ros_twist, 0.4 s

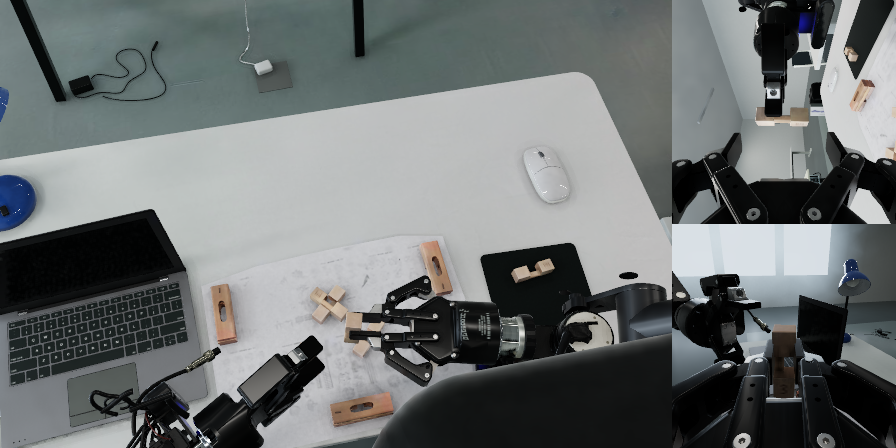R 300 7 237, 22 98 0, 98 -22 -1, 19. L 280 59 224, 53 -85 0, 0 0 -100, 87. Camera 85 72 964, 44 -7 -90, -16 -99 0

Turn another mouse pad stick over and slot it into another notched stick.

right_twist: {linear: {x: 0.001, y: 0.000, z: 0.001}, angular: {x: 0.00, y: -0.01, z: 0.00}}
right_gripper: {position: 0.004}
left_twist: {linear: {x: 0.036, y: -0.056, z: 0.003}, angular: {x: 0.04, y: 0.00, z: 0.00}}
left_gripper: {position: 0.088}
